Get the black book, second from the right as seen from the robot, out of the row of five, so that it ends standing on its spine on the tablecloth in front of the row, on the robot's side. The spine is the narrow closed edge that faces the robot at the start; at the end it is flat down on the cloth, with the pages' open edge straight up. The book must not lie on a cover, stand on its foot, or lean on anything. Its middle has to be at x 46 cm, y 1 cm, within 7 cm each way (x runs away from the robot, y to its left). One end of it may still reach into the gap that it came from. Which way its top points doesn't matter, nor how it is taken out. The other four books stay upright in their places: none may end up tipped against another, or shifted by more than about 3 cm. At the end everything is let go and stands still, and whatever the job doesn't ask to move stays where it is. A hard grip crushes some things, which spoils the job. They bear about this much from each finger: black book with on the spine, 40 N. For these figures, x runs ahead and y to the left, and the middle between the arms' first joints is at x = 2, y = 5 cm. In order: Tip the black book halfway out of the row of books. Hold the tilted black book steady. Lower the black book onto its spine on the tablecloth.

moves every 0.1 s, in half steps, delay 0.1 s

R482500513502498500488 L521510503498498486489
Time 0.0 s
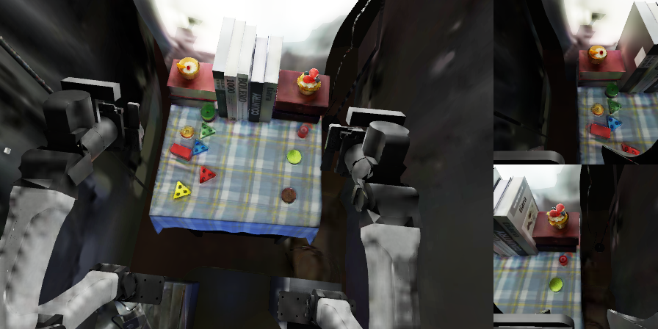C570 R562658312508566575600500490074 L439657327509565576599502487074

R463498524504496499488 L541518506497498470489
R445498539504496499485 L566530508496496460486
R437500548504498501493 L582546509493496457495
R447502549502502502494 L586552507490498461493
R451502546502504502494 L587552511490496461496
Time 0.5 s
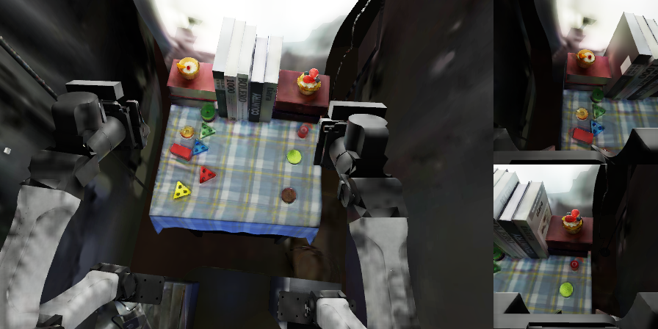C570 R553657317503564577600500496048 L448659328518562576598486488050

R449500547504506499487 L585550515492494461489
R450500544504504499500 L581548514492494463500
R447502547504504499493 L583548513492494461494
R449504549504504501487 L583548515492492461488
R451502546 L581544514494492462500
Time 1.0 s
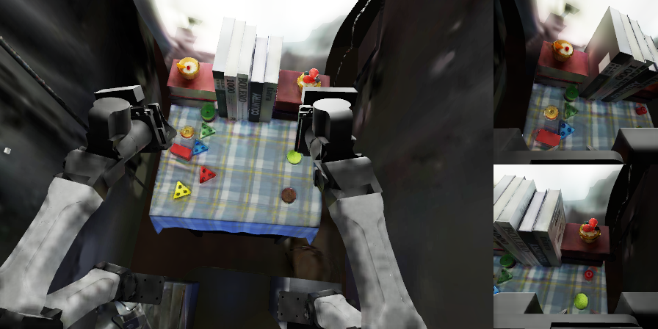C570 R542657325502563578600499498026 L463667329531560574593465490031

R447502547504504501492 L583546513494494460493
R443502547504504499487 L583544515494494460488
R446504545 L579542516494494462500
R444506545502502500494 L583542515494494460494
R444508545502502500490 L585542513494494460487
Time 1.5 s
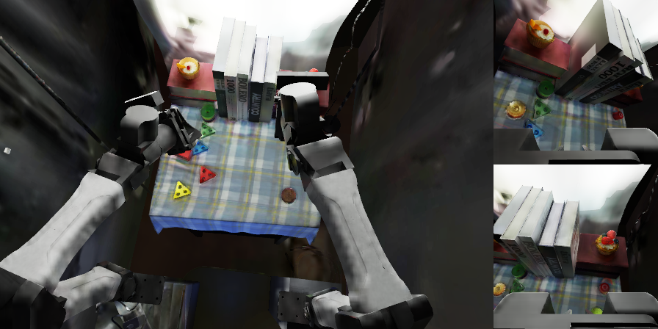C570 R530656334501560580600500499011 L478674332541555573584446493018

R448508543 L579540512494494462500
R450508540502502500500 L581538512494492460494
R457510535502502500496 L579536512494492460488
R464510530 L575534513494494464500
R475512522 L552526510496494472500
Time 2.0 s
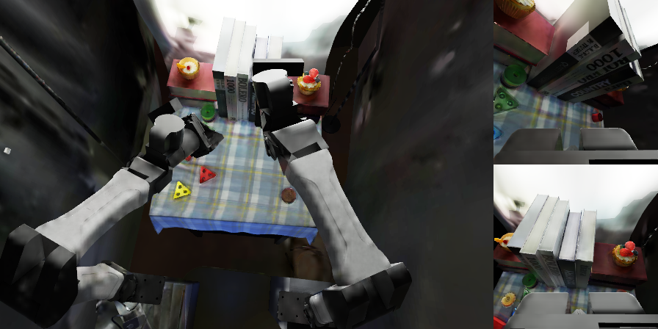C570 R520655341499558581600500501000 L494681334551547572570429497000

R480512517500502500500 L542522508496494472500
R484514515 L535520505498494472500
R484512515500500498500 L535526503496494472500
R482512515 L530530499492496477500
R485514510 L520524499493496483500
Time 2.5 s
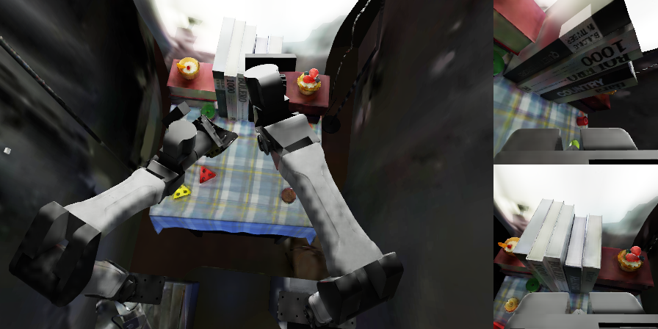C570 R517655344499557582600500501000 L502684336556539573558419498000

R489516510500500498500 L518518499495496479500
R491516509 L517520495494496477500
R489516510502500498500 L519528493492498473500
R489518508 L517530491490498475500
R491520506 L517522491491498467500
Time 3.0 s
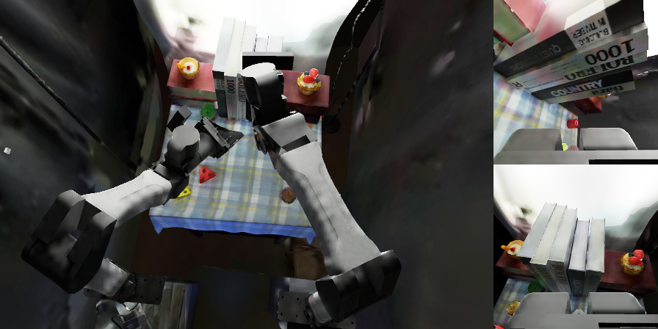C570 R515654345498555583600501501000 L506685337559532574547412501000

R494524503 L515516492491498459500
R496526503 L513512492493500467500
R496526503 L507510491495500479500
R496528503495500497500 L503502493496500486500
R498524500 L501502494497500492500
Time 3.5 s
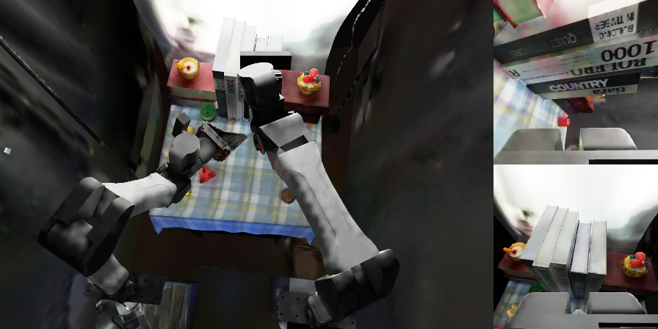C570 R514654346499554584600500501000 L508687337563524574532405504000

R502516498 L499512492495500497500
R502508498 L496520490494500499500
L497520492
L497518494
L500512498
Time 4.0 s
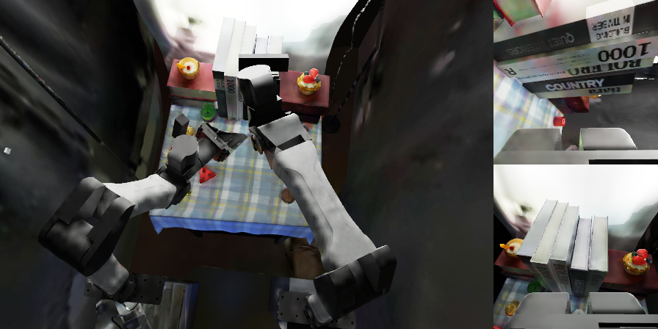C570 R514656346499556583600499501000 L508687336563522574529404504000

L500506498
L500504500
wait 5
R501494522502498500500 L510504498499500494500
R501490542504496501500 L518506497498500488500
R501486573506494501500 L526508496499498482500
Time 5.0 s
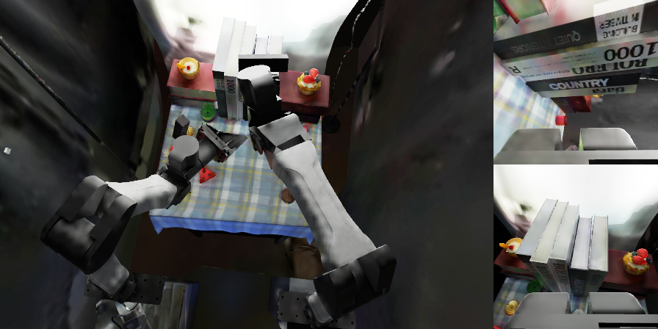C570 R514657346499556583600499502000 L508688336564523574528404506000

R500478591509492503500 L530502495499498480500
R506474576509494503500 L522492499501496482500
R505478572509494503500 L521484503503494479500
R503484568509492503500 L521482505504494477500
R501492569509490505500 L519486505502494475500
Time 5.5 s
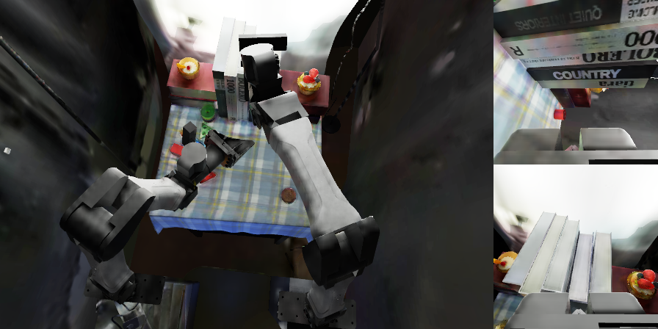C570 R515657360498553585600498504000 L513692334566519573519402508000

R504506562507490503500 L517488505502494473500
R505512546507492503500 L509480509503494479500
R501508534509492503500 L504474510506494485500
R497500523509492505500 L501470508506496489500
R496502515509494505500 L501474508507496491500
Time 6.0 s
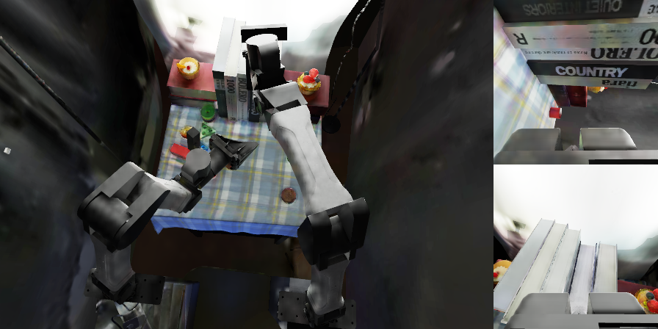C570 R515660370494551586600498508000 L516693334567513573509401510000

R502508510505496503500 L501480506503496495500
R505506507 L501486506
R506510501 L501490504
R508516499 L501490504
R510522496 L501490504
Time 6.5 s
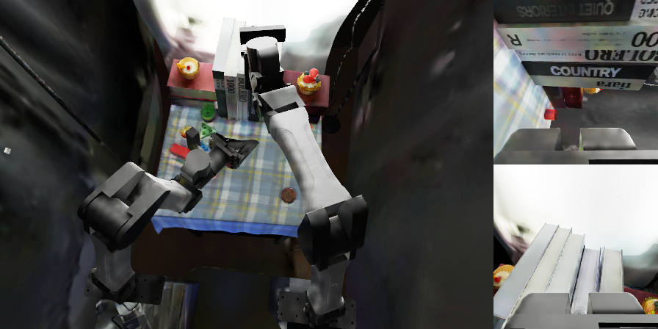C570 R514661371492547588600499509000 L516692335566512574508401509000

R509528494 L500490502
R509534493494500499500 L500490502
R511540492492500499500 L502490502
R510540484488500498500 L502490502
R508540476486500498500 L502490502
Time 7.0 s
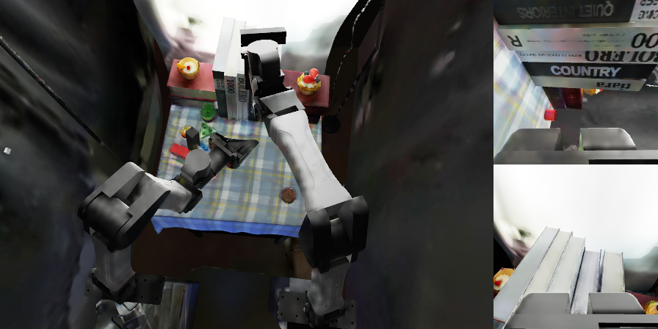C570 R514661372492543590600500509000 L516692335565512575508401509000

R508540462481500497500 L502490502
R506538450479502497500 L502492502
R506538434475502496500
R506540424473504496500
R502542413469504497500 L500504498
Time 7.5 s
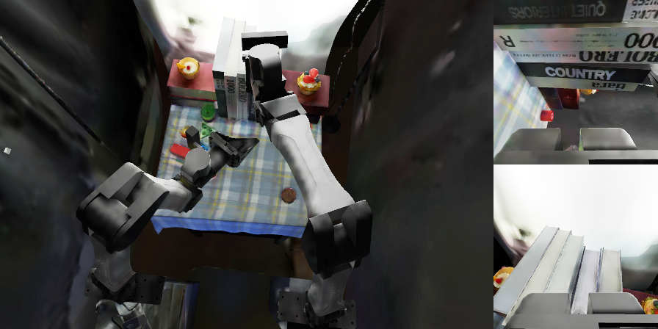C570 R514661369492543590600500509000 L516690335565510575507401508000

R501544407467504495500 L500506498
R503548404467506495500 L500506498
R505552402467506495500 L498504500
R505556404467506495500 L498504500
R505558406467506495500
